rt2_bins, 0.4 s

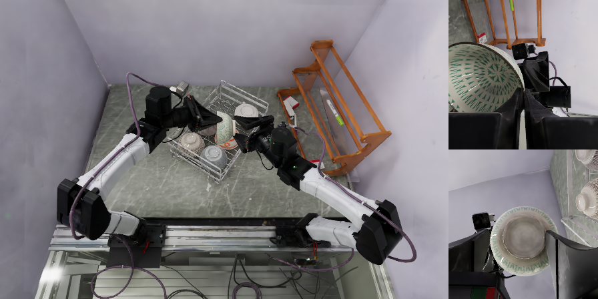R 304 -47 290, 85 49 -18, -20 0 -98, 71. L 300 23 335, 43 -88 -19, -6 -24 97, 4. Camera -189 29 957, 52 -4 -86, 0 -100 4

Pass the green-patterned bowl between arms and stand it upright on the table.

0 122 103 131 124 123 145 0 123 161 129 153 130 130 255
